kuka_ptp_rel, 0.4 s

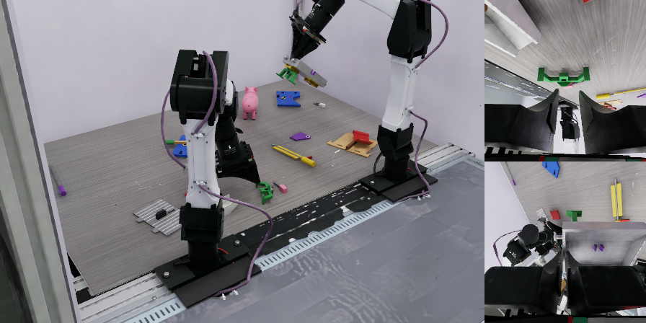R joints 4 91 103 -80 -32 31, 295 -177 292, 28 56 -78, -26 -74 -62, 4. L joints -42 91 53 -46 14 -108, 162 54 54, -9 -26 -96, 91 -42 3, 31. Camera -726 720 745, 71 -50 -50, -58 -82 0

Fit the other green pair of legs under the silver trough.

R: PTP_REL {A1 0.00, A2 0.00, A3 0.00, A4 0.00, A5 0.11, A6 0.00}
R: GRIP(0.0)
L: PTP_REL {A1 0.09, A2 0.20, A3 0.32, A4 -0.32, A5 0.04, A6 0.07}
L: GRIP(30.7)
